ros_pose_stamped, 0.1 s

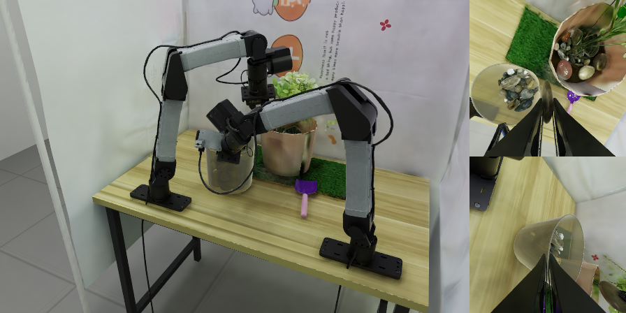R 105 136 154, 53 55 -65, 68 18 71, 7. L 253 81 240, 29 6 -95, 45 -89 8, 16. Camera -784 -325 676, 80 38 -47, 43 -90 0
right_pose: {position: {x: 0.1055, y: 0.1358, z: 0.1539}, orientation: {x: 0.490, y: 0.764, z: 0.410, w: 0.082}}
right_gripper: {position: 0.0066}
left_pose: {position: {x: 0.2529, y: 0.0811, z: 0.2397}, orientation: {x: 0.960, y: 0.235, z: 0.152, w: 0.007}}
left_gripper: {position: 0.0165}

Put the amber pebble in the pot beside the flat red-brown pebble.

right_gripper: {position: 0.0013}
left_pose: {position: {x: 0.2752, y: 0.0559, z: 0.2457}, orientation: {x: 0.941, y: 0.296, z: 0.141, w: 0.081}}
left_gripper: {position: 0.0111}
